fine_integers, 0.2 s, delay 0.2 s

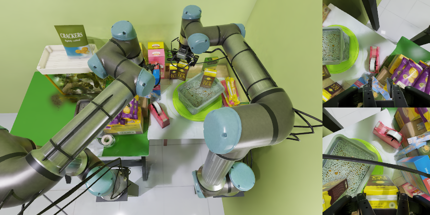R 566 -97 289, 0 0 -100, 44 90 0, 56. L 414 113 343, 3 -12 -99, -54 83 -12, 34. Camera -83 43 1013, 48 -1 -88, -3 -100 -1
56585,-9749,28885,-7032,-30581,-52,5607,41361,11343,34338,8933,-30034,2010,3449

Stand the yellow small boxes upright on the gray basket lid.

53624,-11582,29125,-7037,-30612,-63,3788,41361,11329,34340,8930,-30033,2002,3484
